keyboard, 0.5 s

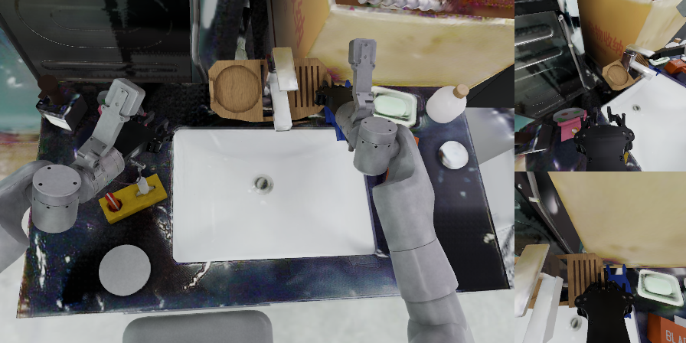R 252 760 488, -9 58 81, 99 -1 11, 6. L -100 717 357, 41 50 76, 88 0 -48, 24. Camera 1012, 12 93 35, 99 -13 0

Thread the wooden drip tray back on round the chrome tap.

R> a1 f31 w1 k16 l2 x6
